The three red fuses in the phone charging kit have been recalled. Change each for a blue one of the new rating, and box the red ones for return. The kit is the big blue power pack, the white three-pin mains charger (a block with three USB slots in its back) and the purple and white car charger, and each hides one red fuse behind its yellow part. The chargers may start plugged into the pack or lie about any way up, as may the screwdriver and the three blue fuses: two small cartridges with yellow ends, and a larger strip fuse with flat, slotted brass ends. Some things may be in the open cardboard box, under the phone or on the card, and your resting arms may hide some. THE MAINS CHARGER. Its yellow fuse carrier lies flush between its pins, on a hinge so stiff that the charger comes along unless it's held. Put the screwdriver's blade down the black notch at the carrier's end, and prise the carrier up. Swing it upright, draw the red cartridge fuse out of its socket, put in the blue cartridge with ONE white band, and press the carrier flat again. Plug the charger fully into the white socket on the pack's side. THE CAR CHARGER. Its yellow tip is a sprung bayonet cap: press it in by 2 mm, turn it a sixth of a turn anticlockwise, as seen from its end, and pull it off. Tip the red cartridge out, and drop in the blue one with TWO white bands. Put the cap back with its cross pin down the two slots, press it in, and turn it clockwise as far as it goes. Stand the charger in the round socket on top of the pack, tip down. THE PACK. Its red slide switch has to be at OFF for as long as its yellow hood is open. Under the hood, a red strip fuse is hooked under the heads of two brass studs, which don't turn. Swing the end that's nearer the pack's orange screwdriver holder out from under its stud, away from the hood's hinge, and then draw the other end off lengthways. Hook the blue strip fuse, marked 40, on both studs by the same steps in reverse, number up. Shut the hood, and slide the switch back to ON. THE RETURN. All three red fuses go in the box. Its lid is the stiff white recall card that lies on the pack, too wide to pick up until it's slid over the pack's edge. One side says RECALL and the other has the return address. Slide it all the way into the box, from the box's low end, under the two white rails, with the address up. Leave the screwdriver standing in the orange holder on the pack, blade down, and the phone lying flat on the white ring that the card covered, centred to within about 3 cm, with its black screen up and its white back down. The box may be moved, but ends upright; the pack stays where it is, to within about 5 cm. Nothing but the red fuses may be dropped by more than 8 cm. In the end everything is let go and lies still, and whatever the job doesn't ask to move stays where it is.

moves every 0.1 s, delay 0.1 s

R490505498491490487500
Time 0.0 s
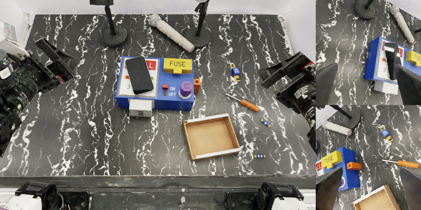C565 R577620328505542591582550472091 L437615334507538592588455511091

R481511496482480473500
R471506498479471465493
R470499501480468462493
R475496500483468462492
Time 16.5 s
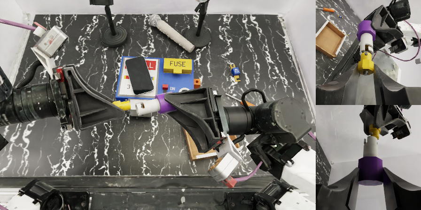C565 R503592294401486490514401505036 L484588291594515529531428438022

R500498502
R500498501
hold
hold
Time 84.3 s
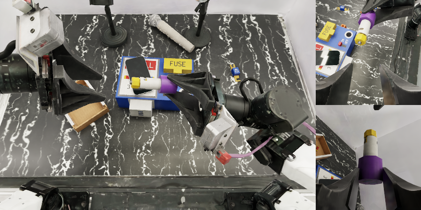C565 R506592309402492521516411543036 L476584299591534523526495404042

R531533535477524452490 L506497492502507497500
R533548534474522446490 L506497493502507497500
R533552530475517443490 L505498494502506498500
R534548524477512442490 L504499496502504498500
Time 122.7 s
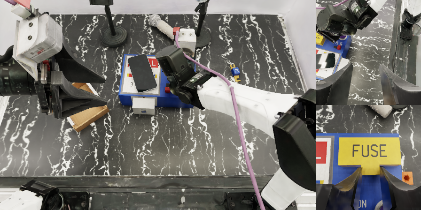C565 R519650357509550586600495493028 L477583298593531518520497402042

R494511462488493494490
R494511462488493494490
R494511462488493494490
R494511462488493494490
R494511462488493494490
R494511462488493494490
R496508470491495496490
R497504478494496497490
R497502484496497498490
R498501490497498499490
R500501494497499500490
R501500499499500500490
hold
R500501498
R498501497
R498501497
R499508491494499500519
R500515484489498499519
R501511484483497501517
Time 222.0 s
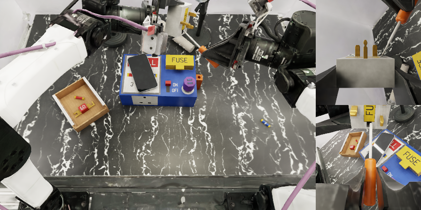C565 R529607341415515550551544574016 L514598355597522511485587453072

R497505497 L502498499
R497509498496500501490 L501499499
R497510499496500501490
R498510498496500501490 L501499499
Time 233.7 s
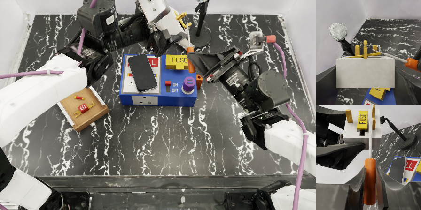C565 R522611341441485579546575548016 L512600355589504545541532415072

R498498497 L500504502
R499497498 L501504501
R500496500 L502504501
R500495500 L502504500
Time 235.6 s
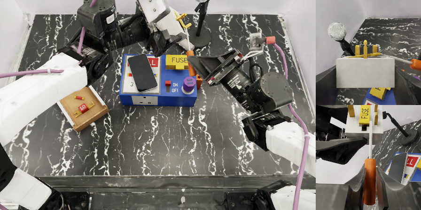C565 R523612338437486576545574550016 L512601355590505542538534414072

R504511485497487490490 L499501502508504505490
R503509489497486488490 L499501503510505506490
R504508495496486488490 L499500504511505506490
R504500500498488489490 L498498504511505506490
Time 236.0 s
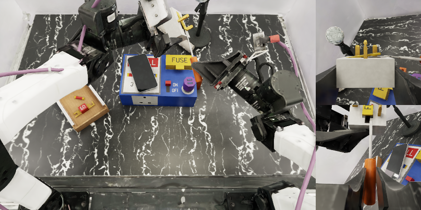C565 R525613335428492569544571554016 L513601355592506538532542415072

R503495502499489490490 L498496503511505505490
R503498503499491491490 L498496503509504504490
R503501505498493492490 L497497504508503503490
R502507504497496494490 L497500504505501503490
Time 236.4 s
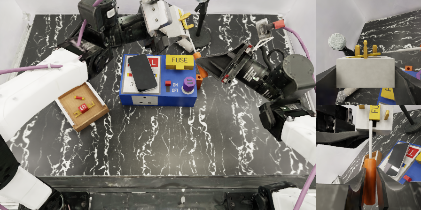C565 R526608336422495562543567561016 L513600355594506533525551418072

R501510503496498496490 L496501504503500502490
R501509502497499497490 L496502504
R501508503497500497490 L496501504
R501508504497500497490 L496501504
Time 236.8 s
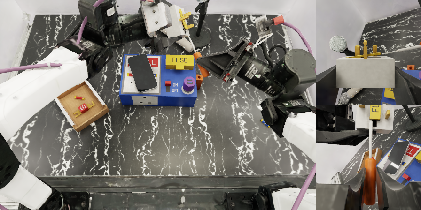C565 R526609336420496560543566561016 L513600355595507532524553419072

R502507504497500498490 L496501504
R502505504 L497501504
R501502502 L498501503
hold
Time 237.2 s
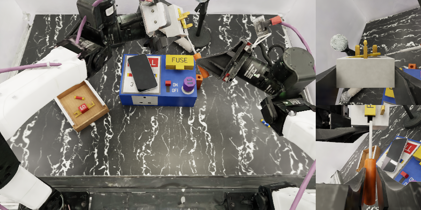C565 R527611337420500560544567559016 L513600356594507532524554419072

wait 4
R497499500
R495499499500501500490
R494500500
R494500501
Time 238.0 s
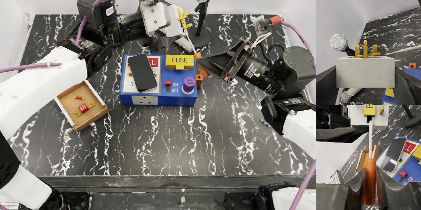C565 R526611337420500560544567559016 L513600356594507533524554419072

R494498505
R494496508
R494494511
R495494513500502501490 L500499500499499499490
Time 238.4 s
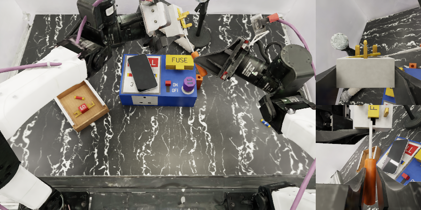C565 R525609338420499560544567560016 L512600356594507533524554419072

R499490514502506503490 L500498500498498498490
R502486515504510506490 L501498499496498497490
R500491509504513510490 L501499499493496496490
R498496504505517513490 L501500498491495494490
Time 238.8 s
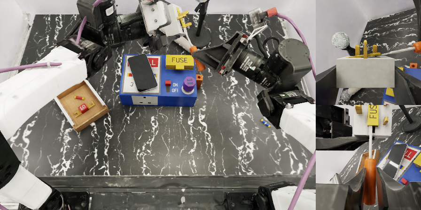C565 R523607341422498562545567559016 L512600357593506535527553419072

R497502501504518514490 L500502497488494494490
R498505499502518514490 L499504497487494493490
R499500498501515512490 L499504495488494493490
R500500497500512510490 L500504493488494493490
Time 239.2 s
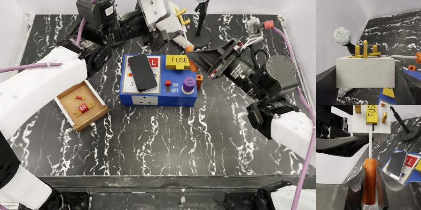C565 R521610341432490573547570554016 L511600359591506541534543417072

R502495497500510509490 L501503492490495493490
R504489496502509509490 L502501490491496494490
R503490495503507508490 L502498489494498495490
R503493494503506507490 L502498489496499496490
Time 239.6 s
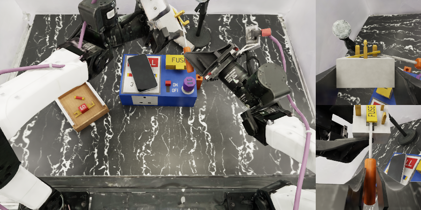C565 R520611341438489578548573549016 L511602359589506545540535415072

R503493494504504506490 L501498488497500497490
R503493494503503506490 L501498488498500497490
R503493495503502505490 L501498488498501497490
R503493495503502505490 L501497490
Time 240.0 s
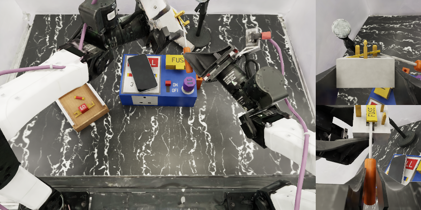C565 R520611341439488578548573548016 L511602359588506546542533416072

R504492496503503505490 L502497491
R505493496503503504490 L503498492
R505495497502503504490 L504499494
R505495499502503503490 L503500496
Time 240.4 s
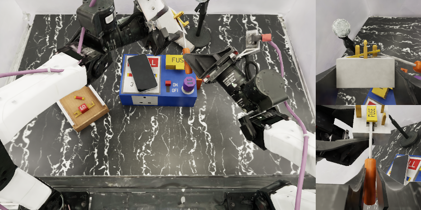C565 R520610339439485578546574550016 L511601357588505546543532415072

R504496501501503502490 L502501498
R503496502 L501501499
R503497502 L500502499
R502498502 L500502499
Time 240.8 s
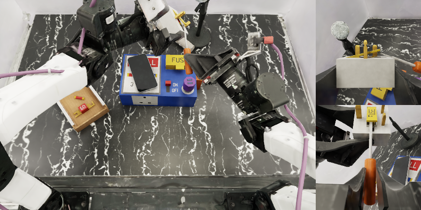C565 R520609339441484579545574549016 L511601357589504545542532415072

R501498501 L500503500
L500503500
L500503500
L500503500
L500503500
L500503500
L500502500
L499502500
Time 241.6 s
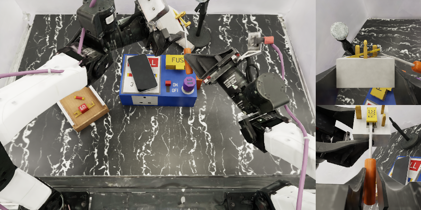C565 R520609339441484579546574549016 L512601356589504545541532415072

L499502500
L500502500
L499502500
L499501502
L499500503
L499500503
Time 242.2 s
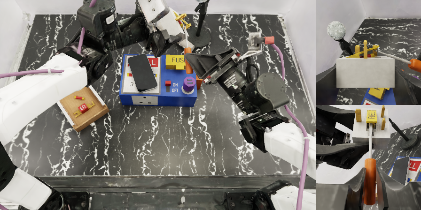C565 R520609339442484579546574549016 L512601356590505543540531414072

L499499503
R500508494499499499490 L473500503501498501490
R501516488497500499490 L447500504
R503535475488498497490 L451501502
R504555463478496495490 L463499503501497500490
R505554472465495495490 L489496500503499500490
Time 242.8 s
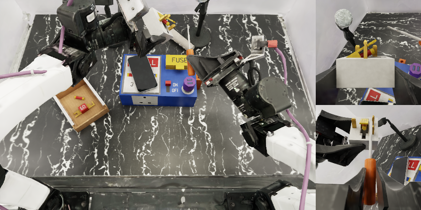C565 R523610336444484581547575546016 L497602358588507547543530415072

R506550487454494495490 L504497495503502499490
R506543502446495497490 L504497496503501499490
R507536507443496499490 L502497498504500499490
R504538502440496501490 L501495499504499499490
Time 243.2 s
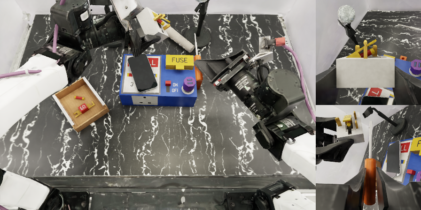C565 R528610338447509584548586520016 L498603356589508544541529413072

R502545497437497503490 L500492501505499499490
R502547494436498505490 L499489502505499499490
R503543491437500507490 L499490502504499499490
R503538490438503510490 L499493502503499499490
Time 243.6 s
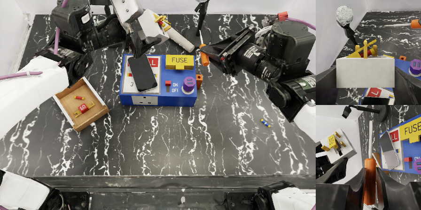C565 R532612345451544575545587478016 L499602356590506544540531414072

R502533489439505511490 L499497503
R501530487440507513490 L499500503
R501527486440509514490 L499502502
R500527485441511515490 L499502502
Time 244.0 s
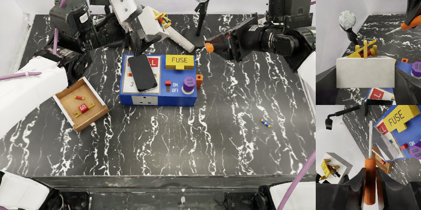C565 R535613351454569556534572439016 L499601356590504544541533415072

R500526485441512515490 L499503502
R498529486443513516490 L499503501
R496532486444515517490 L499502501
R495541488448515516490 L499502501
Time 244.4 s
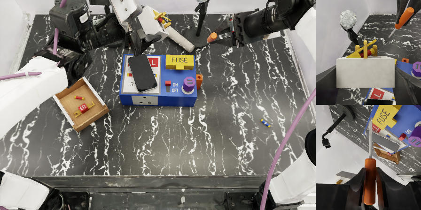C565 R538617357454582533517545412016 L499601356589504545541533415072

R494547491452514516490 L500502501
R492550486460510514490 L500502501
R491550480467507512490 L500502500
R489537475474504510490 L500502501
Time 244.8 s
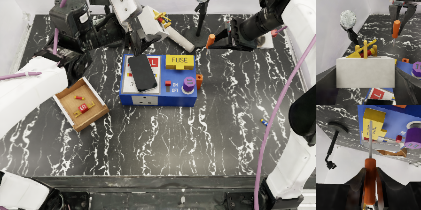C565 R540630360453587515502518402016 L499601356589504545541533415072

R488528474478502510490
R487518479483501510490
R487514481484500509490 L500502500
R488513481485500509490
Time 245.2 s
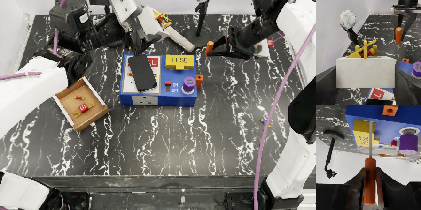C565 R540634358452587511500512401016 L499601356589504545541533415072

R488512481485500509490
R488511481485500509490
R488512480485500509490
R489511481486500508490 L500502500
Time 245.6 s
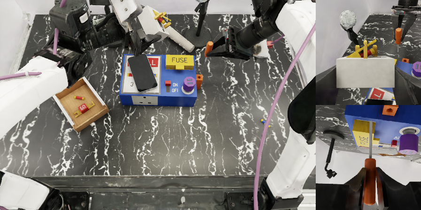C565 R539635357451586509500510401016 L499601356589504545541533415072

R491508484488500507490
R493502488492499505490
R495498493496499503490
R497497496
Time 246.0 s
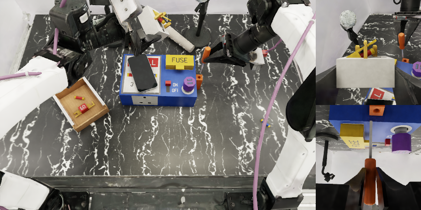C565 R538637354446584501499500400016 L499601356589504545541533415072

R499497499
R500498501
R501498502
R501498502
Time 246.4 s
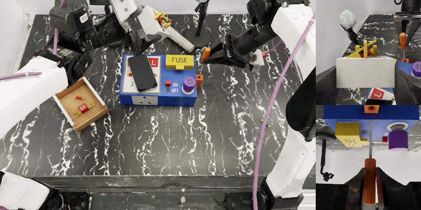C565 R537637353445584499499499400016 L499601356589505545541532415072

R501498502
R501498502
R501498502
R501498502
R501498502
R500499502
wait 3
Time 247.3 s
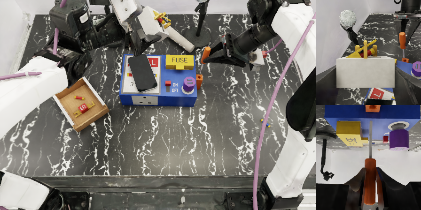C565 R537636354446584500499500400016 L499601356589505545541532415072

R502500501
R502500501
R502500501
hold
R501503500
R500506500498500500490
R500509500
R500512500497500500490
R500514501496500500490
R500515500496500500490
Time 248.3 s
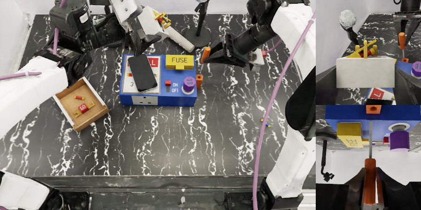C565 R537638354446584499499499400016 L499601356589505545541532415072

R500516500496500500490
R500514500496500500490
R500514500496500500490
R500515500496500500490
